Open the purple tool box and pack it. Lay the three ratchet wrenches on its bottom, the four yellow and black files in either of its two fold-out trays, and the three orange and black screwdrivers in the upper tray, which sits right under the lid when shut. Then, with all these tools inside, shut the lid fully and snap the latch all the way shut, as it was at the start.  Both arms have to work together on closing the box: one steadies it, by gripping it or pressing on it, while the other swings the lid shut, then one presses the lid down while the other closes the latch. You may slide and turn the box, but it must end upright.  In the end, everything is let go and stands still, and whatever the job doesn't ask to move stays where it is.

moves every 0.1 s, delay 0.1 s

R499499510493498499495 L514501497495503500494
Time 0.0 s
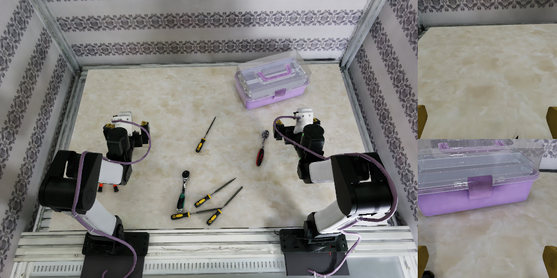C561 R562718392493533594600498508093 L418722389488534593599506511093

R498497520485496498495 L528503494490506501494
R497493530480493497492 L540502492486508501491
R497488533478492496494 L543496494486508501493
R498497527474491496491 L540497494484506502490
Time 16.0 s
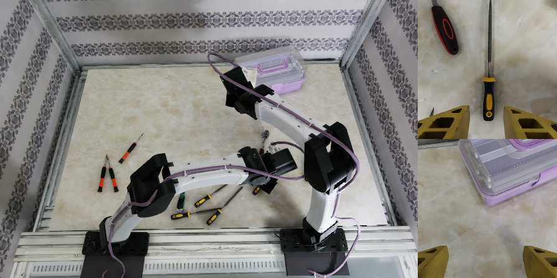C561 R519703404510572569599499487060 L534723339524591533579501439025

L501502500
L501502500
L501502500
R510503507498496500500 L501502500
R521507514495492500500 L501502500
R528511520493489500500
R532513524492486501500
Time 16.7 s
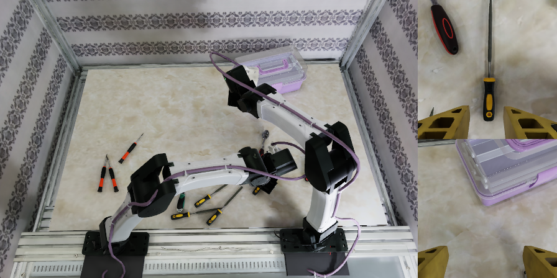C561 R523703406510573567599498488060 L534723339524591533579501439025

R527515524491484501500
R519515523492481502500
R517513524492480502500
R518512522492480502500
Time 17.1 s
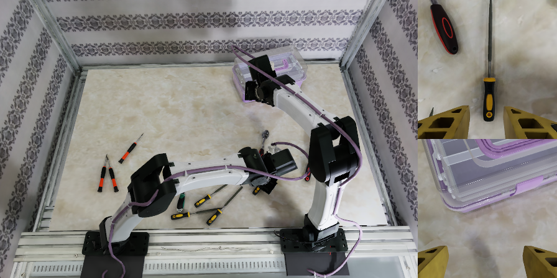C561 R536707413506579561600496495060 L534724339524592532579501439025

R520512522491480502500
R522514519490480502500
R511513510492483503500
R509513507492484503500
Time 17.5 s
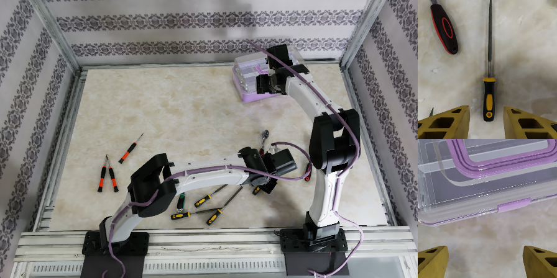C561 R546710422500583556600495507060 L534724339524592532579501439025

R507512506492484503500
R508510510493485503500
R507509506495488503500
R506510502495490503500
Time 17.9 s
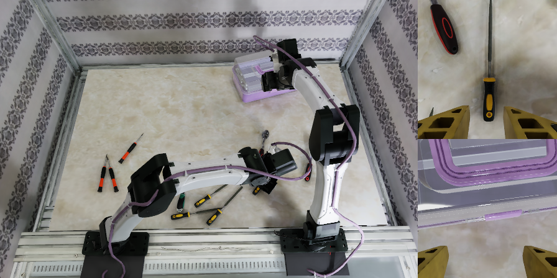C561 R550712426495586551599496516060 L534724339524592532579501439025

R503509501495490503500
R502507503496490503500
R504507503496491504500
R504508502496492504500
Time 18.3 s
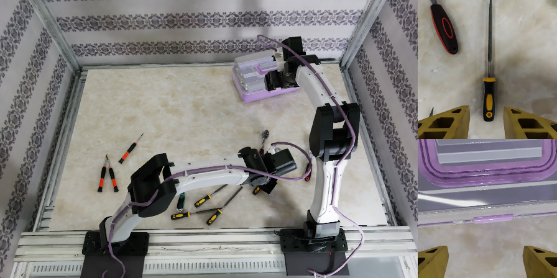C561 R553713428493587548598496521060 L534724339524592532579501439025

R503508502496492504500
R502508502496492504500
R501508501496492504500
R499507500497493504500
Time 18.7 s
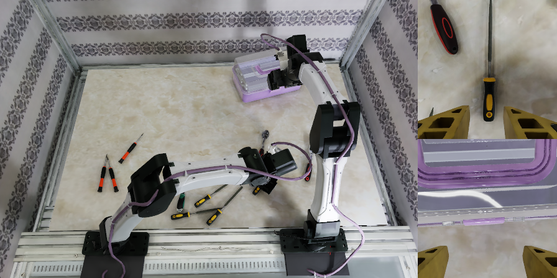C561 R555714430492588546597496524060 L534724339524592532579501439025

R498506498497494504500
R496505498498495504500
R496504499498495504500
R496504499498496504500
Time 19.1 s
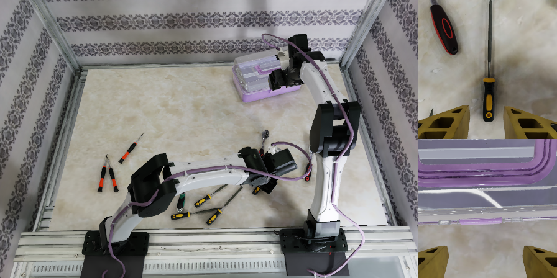C561 R556715430491589545597496526060 L534724339524591533579501439025

R496504499498496504500
R497505498499497504500
R498503498499497503500
R498502499
